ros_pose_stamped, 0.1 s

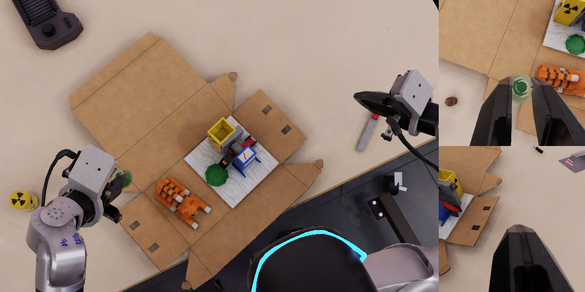R 259 -252 153, 72 54 -43, 59 -80 -1, 0. L 303 168 148, 37 -52 -77, -80 -60 3, 17. Camera 123 67 918, 20 -9 -98, -41 -91 0
right_pose: {position: {x: 0.2586, y: -0.2524, z: 0.1525}, orientation: {x: -0.805, y: -0.261, z: -0.505, w: 0.172}}
right_gripper: {position: 0.0000}
left_pose: {position: {x: 0.3031, y: 0.1680, z: 0.1476}, orientation: {x: 0.844, y: -0.413, z: 0.299, w: 0.164}}
left_gripper: {position: 0.0168}

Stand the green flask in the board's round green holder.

right_pose: {position: {x: 0.2586, y: -0.2524, z: 0.1524}, orientation: {x: -0.804, y: -0.262, z: -0.505, w: 0.172}}
right_gripper: {position: 0.0002}
left_pose: {position: {x: 0.3015, y: 0.1311, z: 0.1483}, orientation: {x: 0.828, y: -0.449, z: 0.292, w: 0.167}}
left_gripper: {position: 0.0000}
